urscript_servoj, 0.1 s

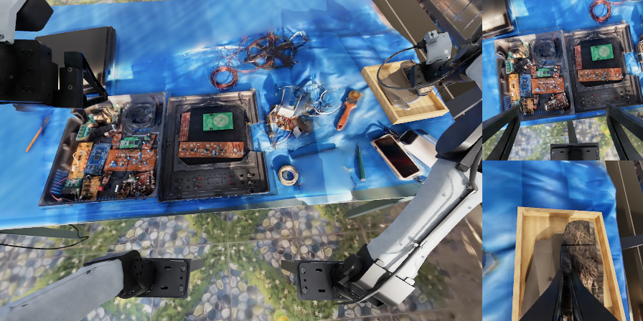R joints -32 142 123 -30 -16 -39, 562 -523 82, 68 -9 -73, 13 -96 24, 9. L joints 12 76 98 -85 6 12, 272 269 311, 47 -1 -88, -3 -100 -1, 98. Camera 56 0 541, 42 1 -91, 1 -100 -1
servoj([-0.5571, 2.4728, 2.1411, -0.5273, -0.2877, -0.6731]) # right
rq_move(232) # right
servoj([0.2132, 1.3311, 1.7177, -1.4770, 0.1088, 0.2159]) # left
rq_move(0) # left

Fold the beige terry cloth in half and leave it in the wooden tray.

servoj([-0.5733, 2.5111, 2.2133, -0.5429, -0.3138, -0.6961]) # right
rq_move(255) # right
